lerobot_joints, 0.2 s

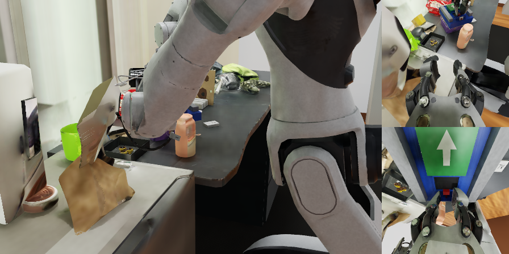R joints 34 -94 -69 -87 137 34 6, 408 -93 106, 0 0 -100, -63 -78 0, 28. L joints 63 2 -23 -111 46 -23 28, 309 258 180, 43 -80 -42, -88 -47 0, 34. Camera -169 1136 543, 36 -86 -35, -92 -39 -1
{"right_j1.pos": 34.1, "right_j2.pos": -94.2, "right_j3.pos": -68.8, "right_j4.pos": -87.0, "right_j5.pos": 136.5, "right_j6.pos": 34.3, "right_j7.pos": 5.5, "right_grip.pos": 23, "left_j1.pos": 62.9, "left_j2.pos": 1.7, "left_j3.pos": -22.5, "left_j4.pos": -111.0, "left_j5.pos": 46.4, "left_j6.pos": -22.8, "left_j7.pos": 27.5, "left_grip.pos": 28}

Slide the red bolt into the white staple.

{"right_j1.pos": 33.8, "right_j2.pos": -94.4, "right_j3.pos": -68.9, "right_j4.pos": -86.3, "right_j5.pos": 137.0, "right_j6.pos": 35.0, "right_j7.pos": 5.2, "right_grip.pos": 18, "left_j1.pos": 62.9, "left_j2.pos": 1.7, "left_j3.pos": -22.5, "left_j4.pos": -111.0, "left_j5.pos": 46.4, "left_j6.pos": -22.8, "left_j7.pos": 27.5, "left_grip.pos": 28}
